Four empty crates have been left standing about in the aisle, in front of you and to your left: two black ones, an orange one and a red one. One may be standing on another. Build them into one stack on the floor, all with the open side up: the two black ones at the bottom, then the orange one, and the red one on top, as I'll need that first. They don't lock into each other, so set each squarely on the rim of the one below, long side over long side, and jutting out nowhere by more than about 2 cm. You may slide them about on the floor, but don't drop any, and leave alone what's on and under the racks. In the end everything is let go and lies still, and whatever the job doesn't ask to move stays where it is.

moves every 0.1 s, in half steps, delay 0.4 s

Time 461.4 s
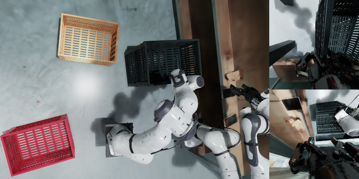C608 R745747246500588548400501498088e729705097 L690847251500600500488500599050e617703205

hold
R497504484496500501500 L500480500
R494508468491498501500 L500460500
R493506459489498500500 L498436499
R494504462491500501500 L499430497
R495504473493500502500 L499446497
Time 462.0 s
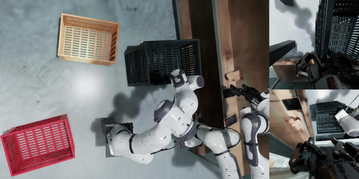C608 R745747246499588547400501497088e729706096 L690846250500600500487500599050e615701203

R496504471493500502500 L486450504
R494506464491498501500 L471448509
R496504471493498502500 L475458510
R496504475496500501500 L467470509500502500505
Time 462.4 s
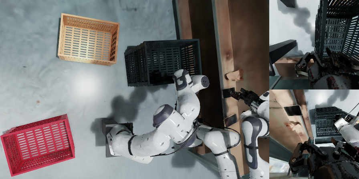C608 R744748238498591541400500497088e729709093 L690832250499600500487499599050e611696198

R495506473493500502500 L457482512498504499505
R497504480 L437476522498504499507
R498498493 L436474524
L443482516500502500507
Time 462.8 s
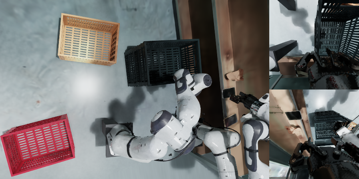C608 R743750233497593537400499496088e729712091 L685824252499600500488500599051e606690193

L445486519501504498500
L439486523501504498506
L437488522
L439492521500504500507
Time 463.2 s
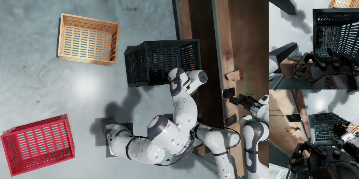C608 R743750230497594535400498496088e728713090 L671819257499600500490500599059e601687189

L439492523500504500505
L439494523501504498507
L437496522
L439500521501504498508
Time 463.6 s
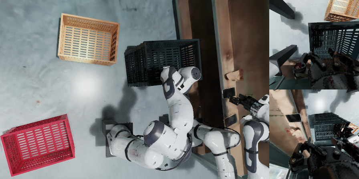C608 R743750230497594535400498496088e728713090 L658816262499600500492500600067e597684186

L439504521500504500505
L439508521
L439510523501504498500
L439516521
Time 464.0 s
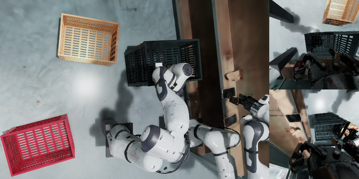C608 R743750230497594535400498496088e728713090 L644816266499600500494500600075e594683184

L439520521501504498500
L442524520
L444528520502504501500
L444530520
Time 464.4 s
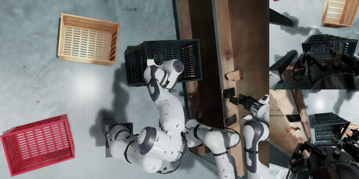C608 R743750230497594535400498496088e728713090 L631818270500600499496501600079e591683184

L443530522500504500500
L443532522
L443534524
L448536522502504501500
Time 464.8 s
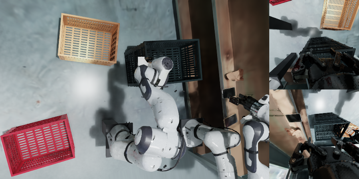C608 R743750230497594535400498496088e728713090 L618823274499600500499500600079e588684188

L448536522
L445536523
L445538523501504498500
L448538522
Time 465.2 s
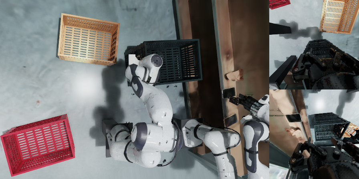C608 R743750230497594535400498496088e728713090 L606830277500600499501501600079e585686193

L448540520
L450540521502502501500
L448542522
L448544522502504501500
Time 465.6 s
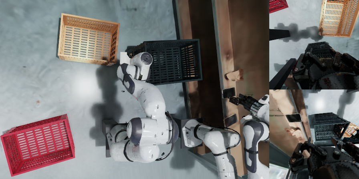C608 R743750230497594535400498496088e728713090 L594837281500600499502501600079e582690200

L448544520
L450544521
L450544521
L450546521500504500500
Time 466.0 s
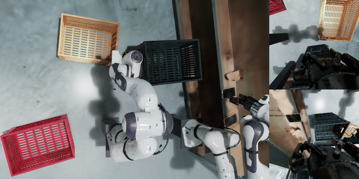C608 R743750230497594535400498496088e728713090 L584846284500600500503500600079e578695207

L449548518
L449548518
L451546519
L453546519
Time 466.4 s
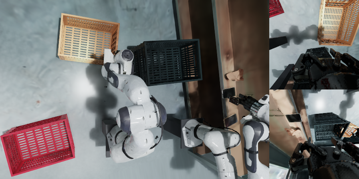C608 R743750230497594535400498496088e728713090 L572856287500600499505501600079e572702214

L451548519502504501500
L449550518
L449550518
L451548519
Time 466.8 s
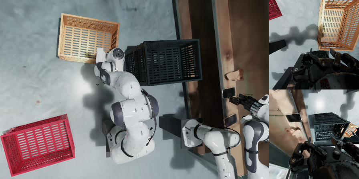C608 R743750230497594535400498496088e728713090 L563864290500600499505501600079e567709219

L453548519500504500500
L452550517
L452552517
L454552516
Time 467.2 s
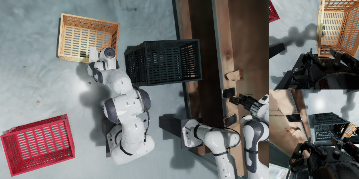C608 R743750230497594535400498496088e728713090 L552874292500600500506500600079e561718224

L458548517
L473530511
L476524508
L478524507499504502500
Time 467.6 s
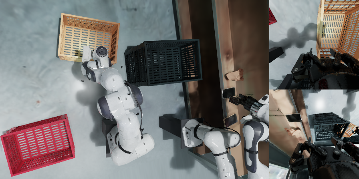C608 R743750230497594535400498496088e728713090 L543884295501600500507500600079e556727227

L474530508
L478528507
L487514506
L492510506
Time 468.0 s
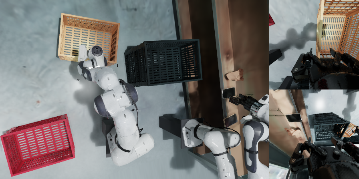C608 R743750230497594535400498496088e728713090 L537889297500600500508500600079e553734228

L492512504
L490516505
L488516504
L490516505
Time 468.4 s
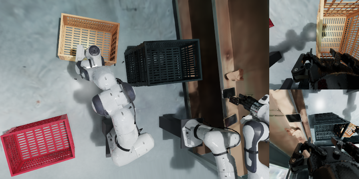C608 R743750230497594535400498496088e728713090 L534893297500600500509500600079e551738229

L492514504
L495510502
L496504501
hold
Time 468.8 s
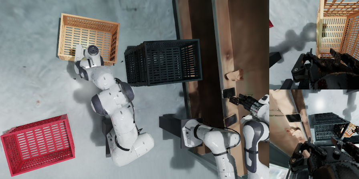C608 R743750230497594535400498496088e728713090 L533896298500600500509500600079e550740229

hold
hold
hold
L499520502
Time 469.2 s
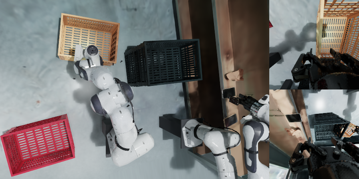C608 R743750230497594535400498496088e728713090 L532897298500600500509500600079e550743230

L499540504
L499560504500500500493
L498564506502502501493
L498538506502502501495
L498532506502500501480
L499530504499500502480
L499538502499500502483
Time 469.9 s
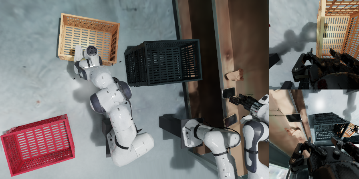C608 R743750230497594535400498496088e728713090 L532907298501600499510501600072e549750231

L499528502500500500492
L499516504502500501488
L497516501500500500488
L502520501500500500491
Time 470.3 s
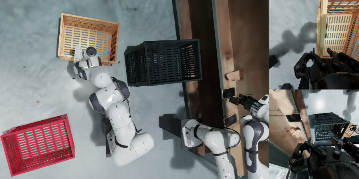C608 R743750230497594535400498496088e728713090 L532914298500600499510501600052e549757231

L501518503
L501512504
L501512503500502500495
L500516500500502500495
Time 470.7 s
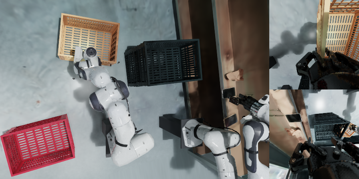C608 R743750230497594535400498496088e728713090 L532918298500600500509500600040e550761231

L499510502500500500461
L499504504502500501465
L499500502500500500468
L502502501500500500477
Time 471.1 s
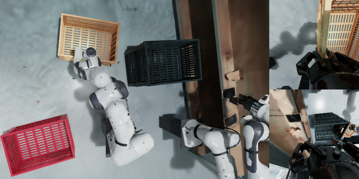C608 R743750230497594535400498496088e728713090 L532920298500600499510501599035e550764231

L501500503502500501486
L501500503502500501486
L501500503502500501486
hold
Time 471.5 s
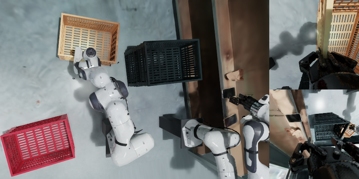C608 R743750230497594535400498496088e728713090 L532921298500600499510501599014e550765231

hold
L501484503
L501468503
L500442500
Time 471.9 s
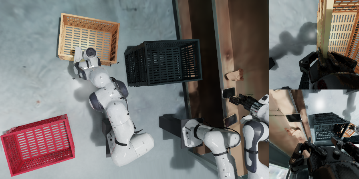C608 R743750230497594535400498496088e728713090 L532921298500600500510500599014e550764231

L497426501
L497422509
L498430512
L499448508
L501460504
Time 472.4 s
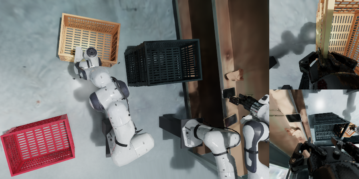C608 R743750230497594535400498496088e728713090 L532913297500600499511501599015e550758231

L500476506
L497484508
L497488508
L497488509
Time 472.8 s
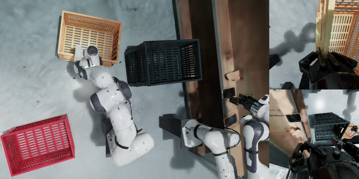C608 R743750230497594535400498496088e728713090 L532904298500600499510501599015e550749231

L496486511
L498486512
L497490508
L499496502
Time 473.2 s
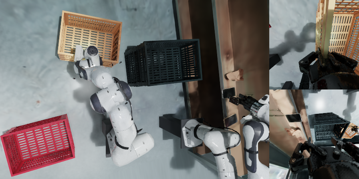C608 R743750230497594535400498496088e728713090 L532903297500600499510501599015e550747231

hold
hold
L499498504
hold
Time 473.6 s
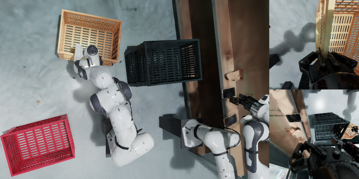C608 R743750230497594535400498496088e728713090 L532902299500600500510500600015e549747230

hold
hold
hold
hold
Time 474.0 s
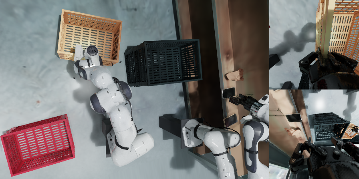C608 R743750230497594535400498496088e728713090 L532902299500600500510500599015e549745230

hold
L502480501
L501462503
L502430501
L502414501
L505402498498496499490
L506398500
L508396501
L506398500
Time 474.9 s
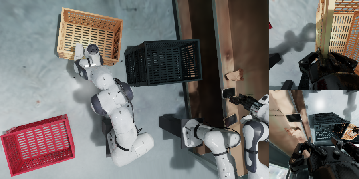C608 R743750230497594535400498496088e728713090 L532890300500600500510500599015e550737228

L507398498
L506398500
L509396503501498498490
L511396504
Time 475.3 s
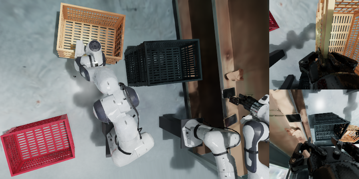C608 R743750230497594535400498496088e728713090 L533868301500600500509500600015e552721222

L512398502500496500490
L513398500
L514398503
L514396503
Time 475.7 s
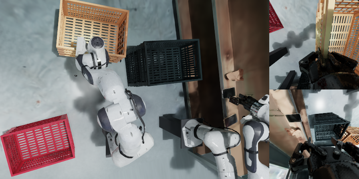C608 R743750230497594535400498496088e728713090 L535847302500600500508500600015e556707213

L514396503501498498490
L516396503
L520398505501496498490
L521398505
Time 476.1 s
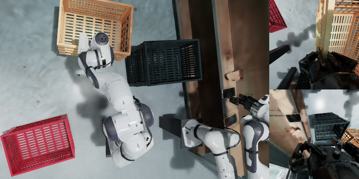C608 R743750230497594535400498496088e728713090 L538826302499600500507500600015e561697204

L524396504
L525396502500496500490
L532396501
L534400501
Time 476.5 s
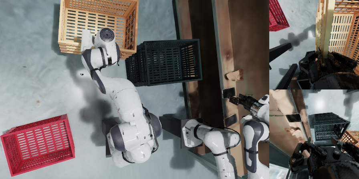C608 R743750230497594535400498496088e728713090 L541805302500600500506500600015e566690196

L540402500
L545404499501496498490
L555408494
L560412492501496498490
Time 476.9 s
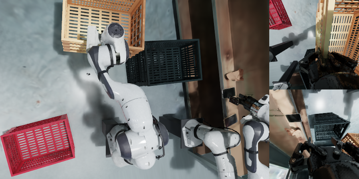C608 R743750230497594535400498496088e728713090 L547784302499600500504500600015e571685189

L561428490
L558442491500496500490
L555456490
L556460490501496498490
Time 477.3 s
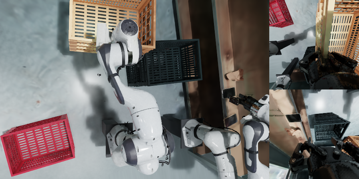C608 R743750230497594535400498496088e728713090 L559766300500600500503500600015e576682183

L560464487
L560468487503496499490
L562476486
L565480485502496501490
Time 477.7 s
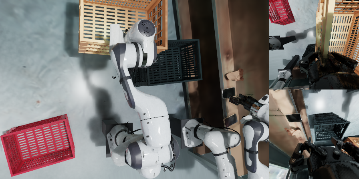C608 R743750230497594535400498496088e728713090 L571757296500600499502501600015e580680178

L565486485
L563488484503496499490
L562492486
L562494488503496499490
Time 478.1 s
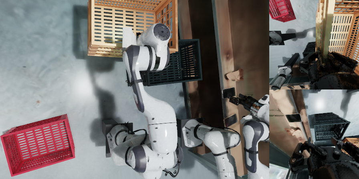C608 R743750230497594535400498496088e728713090 L585753293500600499500501600015e584679173

L563496489
L564494487503494499490
L564490487503494499490
L564488487503494499490
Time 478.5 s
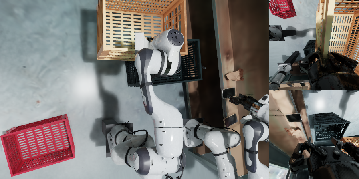C608 R743750230497594535400498496088e728713090 L599753288500600499499501600015e586679170

L562492486502494501490
L561496483502494501490
L560498481
L560498481503496499490
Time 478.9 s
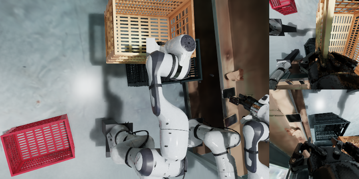C608 R743750230497594535400498496088e728713090 L613753284500600499496501600015e589678167

L562498480
L561500479
L560502481504496499490
L560502481504496499490
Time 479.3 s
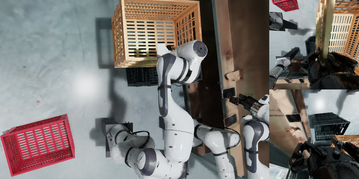C608 R743750230497594535400498496088e728713090 L626755279500600499493501600015e590678166

L558502480
L561500479502496501490
L562500482
L561502483
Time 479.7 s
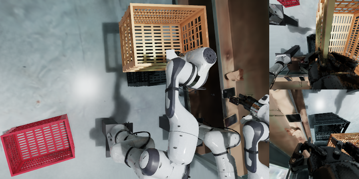C608 R743750230497594535400498496088e728713090 L639757273500600499491501600015e592678164

L560504485
L561504483
L561502483503496499490
L561502483
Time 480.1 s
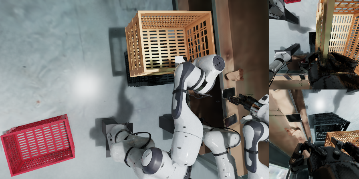C608 R743750230497594535400498496088e728713090 L652760267500600499490501600015e593679164

L561502483
L561504483
L561504483
L556504486502496501490
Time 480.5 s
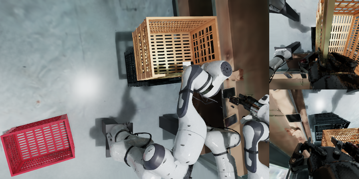C608 R743750230497594535400498496088e728713090 L665762261500600499489501599015e595679166

L536498496
L528496499
L525496500
L534498495
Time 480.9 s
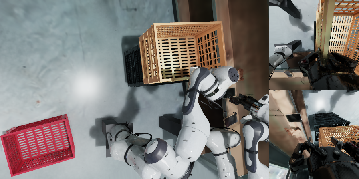C608 R743750230497594535400498496088e728713090 L678766255500600499488501599015e596680169

L529500496
L513494505
L507494509
L511494506
